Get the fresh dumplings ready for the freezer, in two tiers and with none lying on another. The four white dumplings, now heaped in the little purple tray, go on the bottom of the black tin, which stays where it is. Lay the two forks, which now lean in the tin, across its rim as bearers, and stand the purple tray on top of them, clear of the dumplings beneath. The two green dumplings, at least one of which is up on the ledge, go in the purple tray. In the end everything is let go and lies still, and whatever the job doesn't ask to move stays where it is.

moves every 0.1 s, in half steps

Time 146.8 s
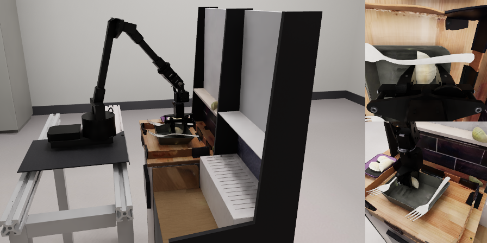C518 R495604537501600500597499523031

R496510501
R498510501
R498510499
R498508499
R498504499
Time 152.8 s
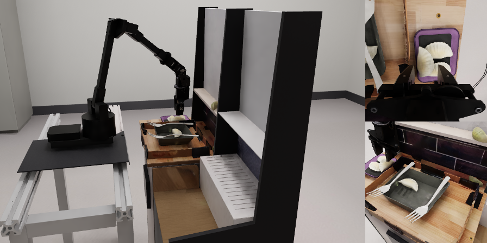C518 R495594564496597522483477596036

hold
hold
R498520499
R493540502498500501500
R495544505
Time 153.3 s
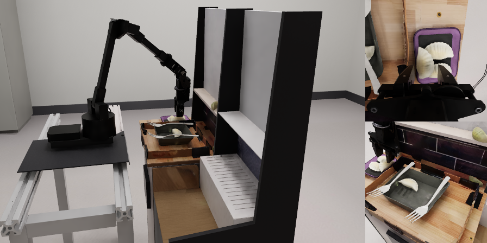C518 R495597565495597522483478596036

R500540508501502498500
R501524504
R498512499
R496506499
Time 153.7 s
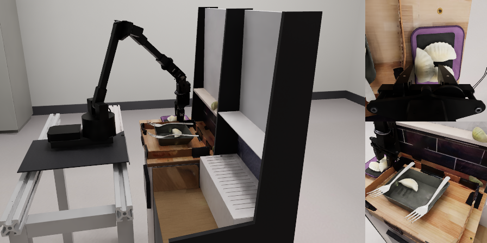C518 R495601566497597523483477596036

R496506499
R496506499
R499506498
R498504499498500499472
R498504499498500501472
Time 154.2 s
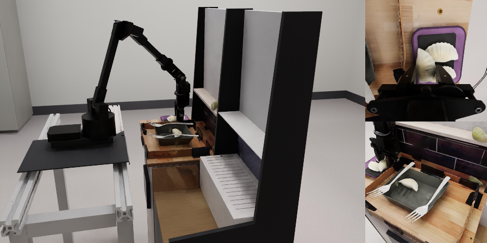C518 R495601566497597523483477596030

R498502499500500500479
R500500500500500500479
R501500498500500500479
R504488493498502499490
R509474490499502498490
R510458494
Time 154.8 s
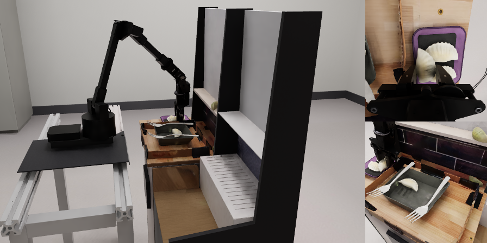C518 R495600566496597522482478596030

R511444497503502497490
R507452498501500496490
R507462498
R505476497
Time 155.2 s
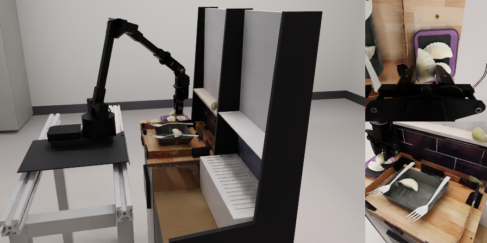C518 R494594565496598522482478596030

R506484500
R506488500
R506490500
R504492499
R504490499
R504492499
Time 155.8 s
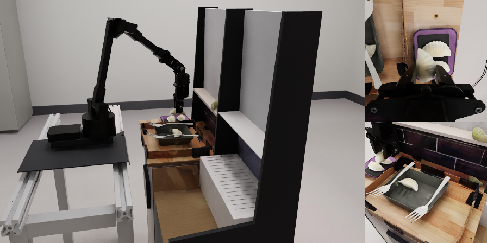C518 R494593565497598522482478596030

R502496499
hold
hold
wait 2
R496502491499518504490
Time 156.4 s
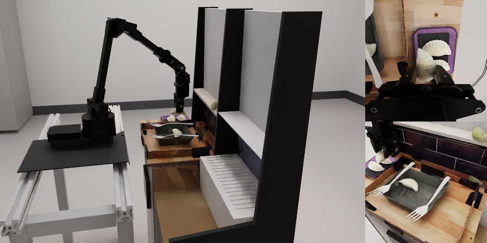C518 R495592565497597522482478596030

R491502479498534508490
R490502477496536505490
R488502476496538505490
R488502476496536505490
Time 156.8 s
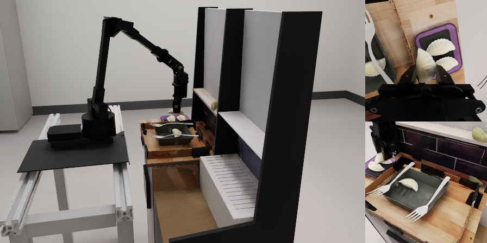C518 R493591561498598520512480597030

R492500477498536501490
R492500477498536501490
R489500478497536503490
R489502478497538503490
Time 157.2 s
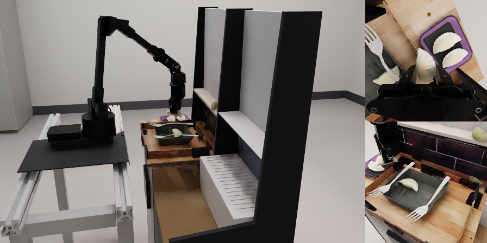C518 R492591556502598518539483590030

R491502479497536503490
R492500477497536503490
R490500477497536503490
R490502477497536503490
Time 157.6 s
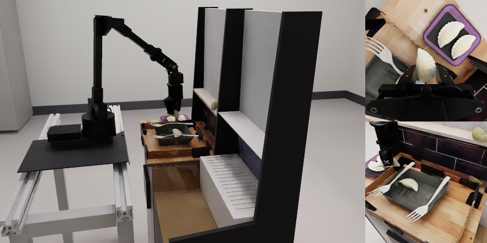C518 R491590552504599515563486576030

R490502477497536503490
R490502477497538503490
R487500478496536505490
R487500478496536505490
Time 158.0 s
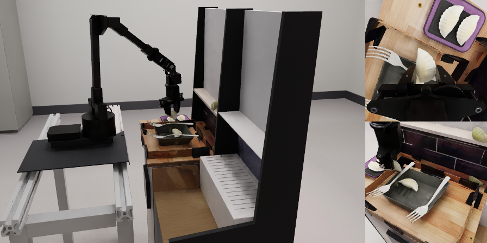C518 R490590548505599511582489556030

R488502476496536505490
R488502476496536505490
R488500476496536505490
R486502475496536505490
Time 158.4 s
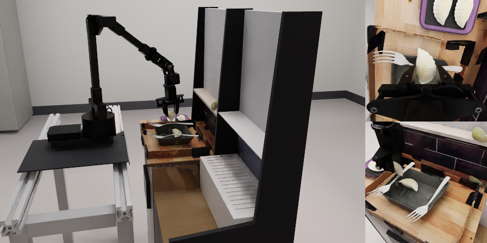C518 R489590544506599509595492531030

R486502475495536505490
R486502475495536505490
R486500475496536505490
R486502475496536505490
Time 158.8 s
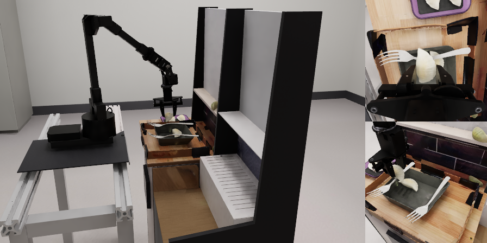C518 R487589539505600505600494504030

R488502476496538505490
R484502475496536507490
R482502474494536509490
R487510480496524505490
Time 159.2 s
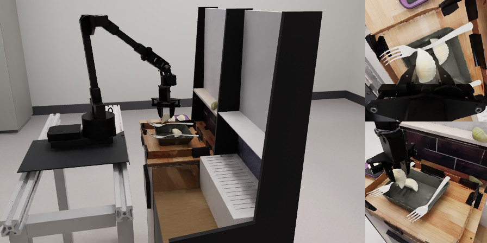C518 R485589534502600501598498478030

R492516485499510502490
R493518488499506502490
R494518492499506502490
R494518492499506502490
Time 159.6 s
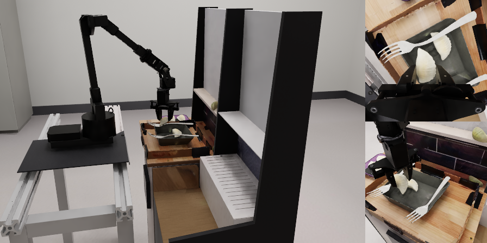C518 R484591532502600500596499474030

R494518492499506502490
R494518492
R495514495
R497508497
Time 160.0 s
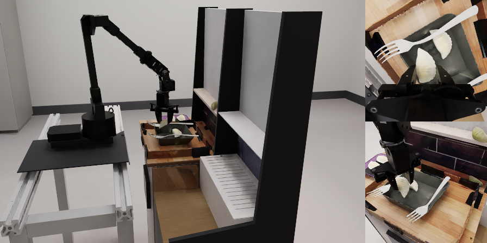C518 R484593531501600500596499471030

R496506499
R496506499
R496506499
R496506499
R496506499
R498504499
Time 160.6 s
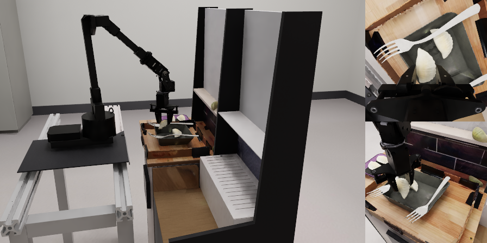C518 R484593531501600500596499471030

hold
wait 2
R495516503
R493530502498500501490
R491534502496500505490
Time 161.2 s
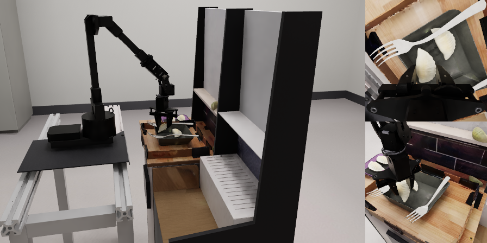C518 R483597530500600500595500470030

R495518503
R500512506
R505512512501498498490
R507512512
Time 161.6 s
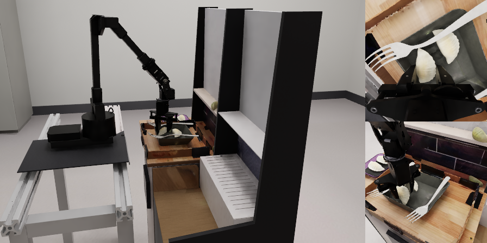C518 R483601531499600499595500470030

R509508513501498496490
R509508513
R508510510
R508508510501500498490
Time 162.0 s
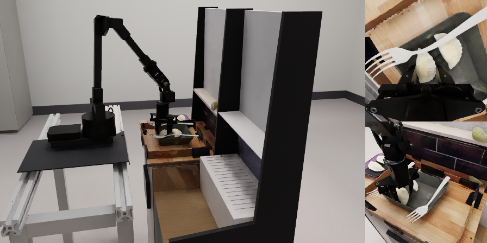C518 R483603532499600499595501470030

R506502510
R504498507
R505498505
R507498504
